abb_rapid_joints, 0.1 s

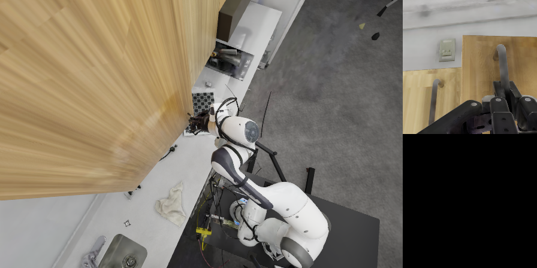R joints -3 -30 -30 -118 3 135 -24, 463 -332 581, 70 -16 -69, 22 97 0, 9. Camera 317 -65 1337, 10 -28 -96, -94 -35 0
MoveAbsJ [-2.9,-30.4,-30.2,-117.9,2.6,135.2,-23.5], vmax, fine, tool0;
g_MoveTo 9.1;

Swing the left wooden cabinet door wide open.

MoveAbsJ [-7.7,-40.1,-26.0,-124.9,-1.0,131.8,-21.3], vmax, fine, tool0;
g_MoveTo 0.0;
